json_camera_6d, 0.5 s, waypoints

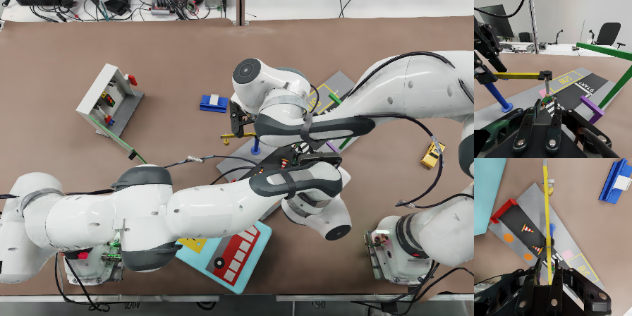R 115 -87 948, 27 31 91, -10 -93 35, 30. L 239 -29 982, -6 -64 76, 100 -8 2, 30. Camera 1045, -1 -34 -94
{"right": {"position": [0.115, -0.087, 0.948], "rotation": [-0.958, 0.182, 0.223, -0.095, -0.932, 0.351], "gripper": 0.030}, "left": {"position": [0.239, -0.029, 0.982], "rotation": [-0.048, -0.764, -0.644, 0.997, -0.076, 0.016], "gripper": 0.030}}

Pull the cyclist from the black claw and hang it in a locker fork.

{"right": {"position": [0.118, -0.087, 0.957], "rotation": [-0.961, 0.161, 0.223, -0.078, -0.938, 0.339], "gripper": 0.030}, "left": {"position": [0.239, -0.028, 0.982], "rotation": [-0.049, -0.765, -0.642, 0.997, -0.078, 0.017], "gripper": 0.030}}
